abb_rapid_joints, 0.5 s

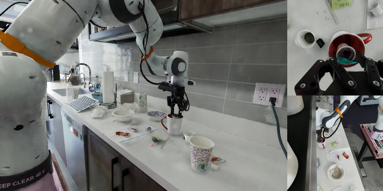R joints 4 36 3 -92 -3 129 11, 689 83 120, 0 0 -100, 4 100 0, 53. Camera 15 -427 396, 63 75 -21, 77 -64 3
MoveAbsJ [4.0,35.8,3.5,-92.0,-3.3,128.6,10.5], vmax, fine, tool0;
g_MoveTo 53.4;

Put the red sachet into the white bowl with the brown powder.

MoveAbsJ [4.2,32.2,3.7,-93.2,-3.1,125.8,11.9], vmax, fine, tool0;
g_MoveTo 54.6;
